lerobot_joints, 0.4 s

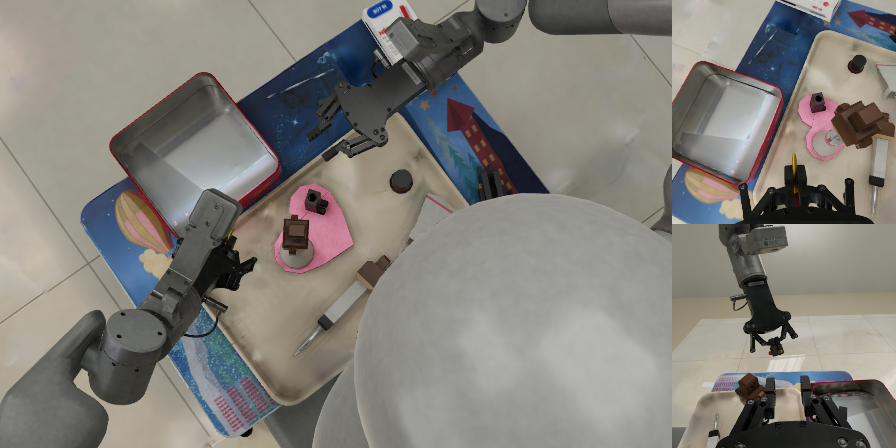R joints 48 50 -100 -75 64 -43 52, 321 -66 272, -2 100 -10, 100 2 0, 24. L joints -61 64 111 -116 -54 18 4, 303 103 202, 30 -55 -78, -89 -45 -2, 3. Camera 107 74 1241, 13 -9 -99, -59 -81 0
{"right_j1.pos": 47.8, "right_j2.pos": 50.3, "right_j3.pos": -99.5, "right_j4.pos": -75.1, "right_j5.pos": 63.6, "right_j6.pos": -43.4, "right_j7.pos": 51.7, "right_grip.pos": 34, "left_j1.pos": -61.3, "left_j2.pos": 63.5, "left_j3.pos": 111.4, "left_j4.pos": -116.5, "left_j5.pos": -54.2, "left_j6.pos": 17.6, "left_j7.pos": 3.6, "left_grip.pos": 5}

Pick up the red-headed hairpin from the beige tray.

{"right_j1.pos": 47.8, "right_j2.pos": 50.3, "right_j3.pos": -99.5, "right_j4.pos": -75.1, "right_j5.pos": 63.6, "right_j6.pos": -43.4, "right_j7.pos": 51.7, "right_grip.pos": 32, "left_j1.pos": -61.2, "left_j2.pos": 71.5, "left_j3.pos": 111.0, "left_j4.pos": -120.4, "left_j5.pos": -50.9, "left_j6.pos": 5.6, "left_j7.pos": 0.3, "left_grip.pos": 0}
